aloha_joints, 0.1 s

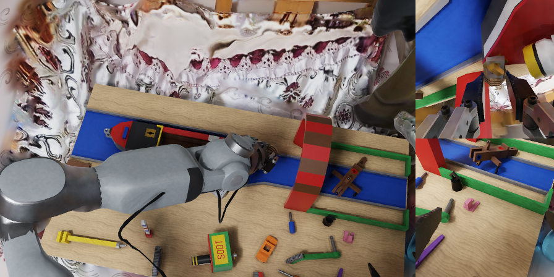R joints -114 79 73 134 19 -29 -42, 301 -326 233, 79 23 -57, 27 -96 -1, 100. L joints -22 -66 78 -92 74 -28 29, 564 -86 187, 45 -43 -78, 69 72 0, 22. Camera 106 59 1290, 40 1 -92, 3 -100 0
[-0.390, -1.157, 1.354, -1.602, 1.283, -0.486, 0.499, 0.21, -1.992, 1.370, 1.279, 2.342, 0.333, -0.512, -0.736, 1.00]

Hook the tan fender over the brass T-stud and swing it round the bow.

[-0.422, -1.141, 1.392, -1.570, 1.412, -0.516, 0.290, 0.00, -1.992, 1.370, 1.279, 2.342, 0.333, -0.512, -0.736, 1.00]
